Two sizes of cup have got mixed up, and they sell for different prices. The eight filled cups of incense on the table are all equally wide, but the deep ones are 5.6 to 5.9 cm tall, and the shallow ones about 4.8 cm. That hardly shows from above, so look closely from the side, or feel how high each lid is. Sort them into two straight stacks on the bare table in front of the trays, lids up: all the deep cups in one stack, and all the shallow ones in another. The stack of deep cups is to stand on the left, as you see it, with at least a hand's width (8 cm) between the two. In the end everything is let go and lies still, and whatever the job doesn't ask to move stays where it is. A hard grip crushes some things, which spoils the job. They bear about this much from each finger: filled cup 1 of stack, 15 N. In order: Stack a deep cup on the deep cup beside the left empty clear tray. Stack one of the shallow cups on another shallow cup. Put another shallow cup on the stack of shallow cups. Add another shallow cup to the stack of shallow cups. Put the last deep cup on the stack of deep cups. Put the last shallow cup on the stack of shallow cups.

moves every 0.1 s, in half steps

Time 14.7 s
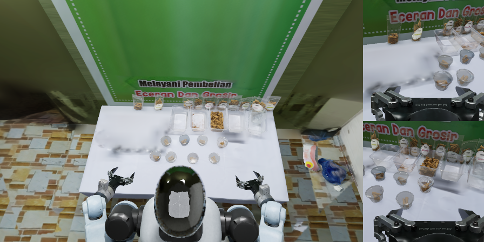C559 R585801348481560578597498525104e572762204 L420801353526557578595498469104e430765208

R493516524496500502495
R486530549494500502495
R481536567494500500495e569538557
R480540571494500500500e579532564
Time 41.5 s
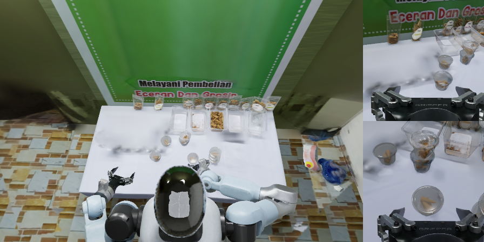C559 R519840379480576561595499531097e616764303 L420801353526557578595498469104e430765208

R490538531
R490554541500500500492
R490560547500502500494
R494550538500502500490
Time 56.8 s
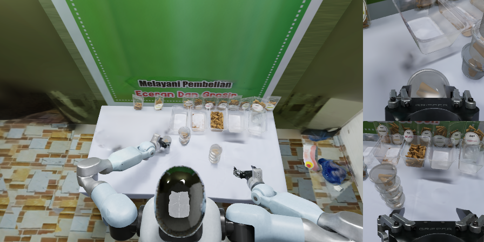C559 R586806359494572569600500509097e636689261 L470853423533575558587500451063e389750327

L500500500500500500495
L500500500500500500505
L502468498
L504438496500504500500
L529412471502512498500
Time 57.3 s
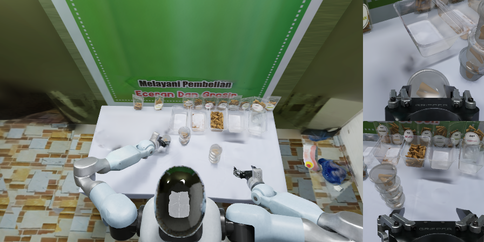C559 R586806359494572569600500509097e636689261 L470846422533575557586500449063e386747326

L549406441502518498500
L568410414500524498500
L573412406500524498500
L582416410502526498500e481480487
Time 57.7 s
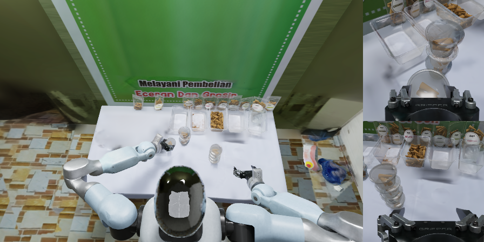C559 R586806359494572569600500509097e636689261 L482829406541576551577500437063e380740323

L590416413502528498500
L601416437502528498500
L612418454502528496500
L623422478502528496500
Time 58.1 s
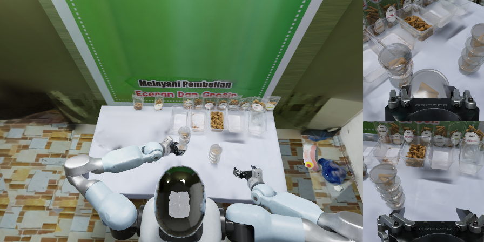C559 R586806359494572569600500509097e636689261 L502814393551575541563499422063e384737328

L626430492502530498500e564476581
L623438510502526500500e574466586
L611450520502524502500
L591462521502520500500
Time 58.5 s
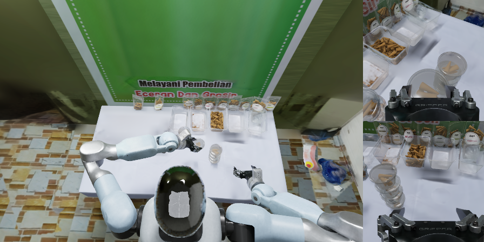C559 R586806359494572569600500509097e636689261 L528802394559575530547499412063e398733344

L567470521502512500500
L533486512e529468527
L510496503e511480511
L496504502
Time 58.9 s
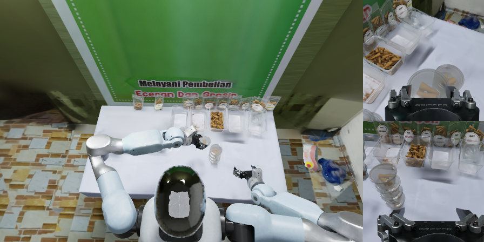C559 R586806359494572569600500509097e636689261 L534799396560575529544500410063e404729349

hold
hold
L520500493
L541500486
L563500477e552488529
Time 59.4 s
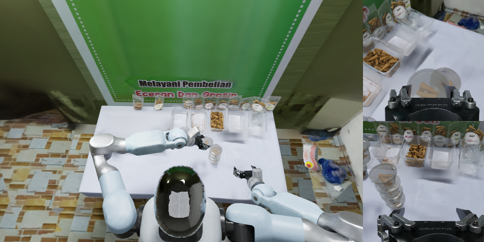C559 R586806359494572569600500509097e636689261 L540800394560575529544500410063e408729351

L571502476e562484533
L563502483
L555506485
L536516490e537482516
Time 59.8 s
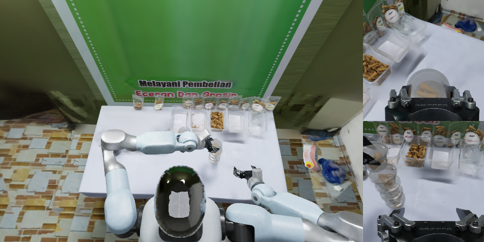C559 R586806359494572569600500509097e636689261 L552800390560575529543500410063e419728356

L520524493e527472515
L502524502
L500520500
L500512498500502500536e510468507
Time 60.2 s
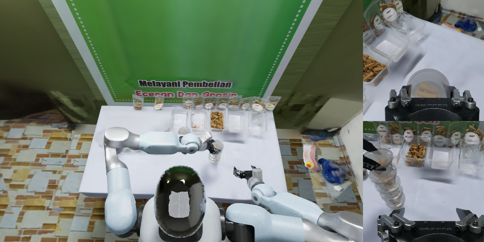C559 R586806359494572569600500509097e636689261 L553804390560575529544500410063e422725358

L500510496498502500536e512456509
L496502504500500502526
L498502502500500500508
hold
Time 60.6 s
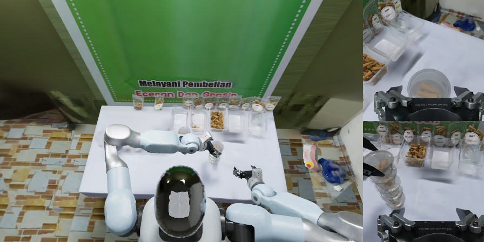C559 R586806359494572569600500509097e636689261 L554805390560575528543499410098e423719359

hold
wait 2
L482476491
L463452482
L451422474
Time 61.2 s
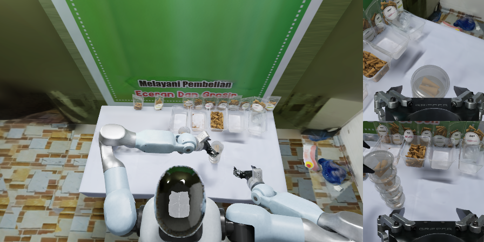C559 R586806359494572569600500509097e636689261 L548799388560575528544499410098e417715357

L444408465e439416475
L450416468e449410475
L457432474
L477466481
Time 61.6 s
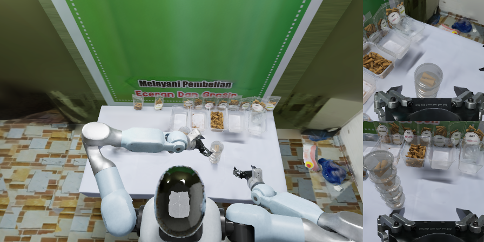C559 R586806359494572569600500509097e636689261 L538785383560575528543499410098e407702352

L496488490e496484496
L502498494e504490502
hold
L502498496
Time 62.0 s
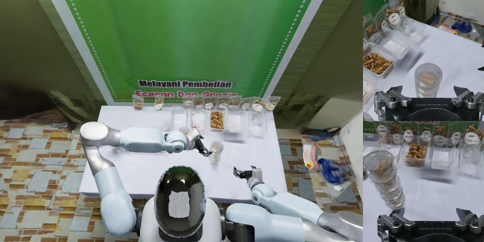C559 R586806359494572569600500509097e636689261 L537784382560575528543499410098e407701352

L504498496
hold
hold
hold
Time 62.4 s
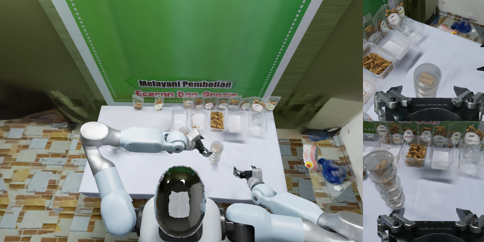C559 R586806359494572569600500509097e636689261 L538784382560575528543499410098e407701352

hold
hold
hold
hold
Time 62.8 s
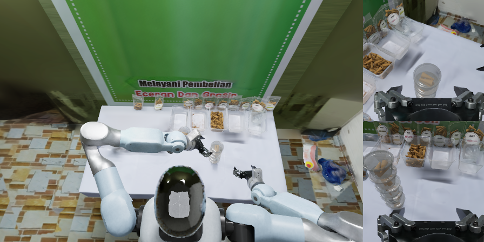C559 R586806359494572569600500509097e636689261 L538784382560575528543499410098e407701352

hold
hold
hold
hold
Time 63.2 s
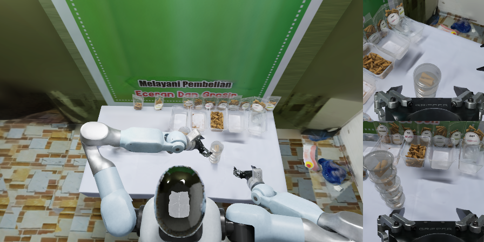C559 R586806359494572569600500509097e636689261 L538784382560575528543499410098e407701352

hold
hold
hold
hold
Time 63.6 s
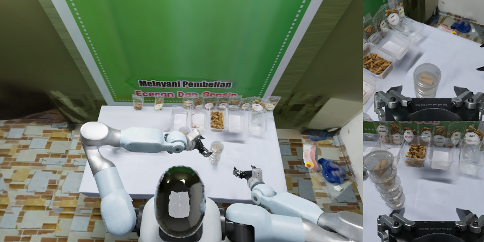C559 R586806359494572569600500509097e636689261 L538784382560575528543499410098e407701352

done
